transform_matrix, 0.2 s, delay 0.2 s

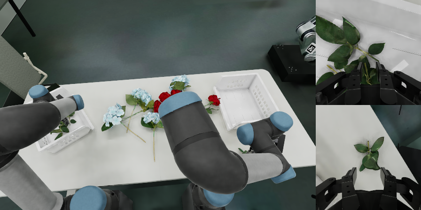R 185 -503 99, -1 0 -100, -82 57 1, 45. L 480 518 44, -1 0 -100, -68 -73 0, 25. Camera -99 -19 976, 57 -4 -82, -9 -100 -2
right matrix: -0.575 -0.818 -0.007 0.185 -0.818 0.575 -0.001 -0.503 0.005 0.005 -1.000 0.099; gripper: 0.045
left matrix: 0.730 -0.683 -0.009 0.480 -0.683 -0.730 0.004 0.518 -0.009 0.003 -1.000 0.044; gripper: 0.025

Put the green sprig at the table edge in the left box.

right matrix: -0.575 -0.818 -0.007 0.185 -0.818 0.575 0.000 -0.503 0.004 0.006 -1.000 0.099
left matrix: 0.810 -0.587 -0.006 0.473 -0.587 -0.810 0.004 0.489 -0.007 0.000 -1.000 0.087; gripper: 0.032
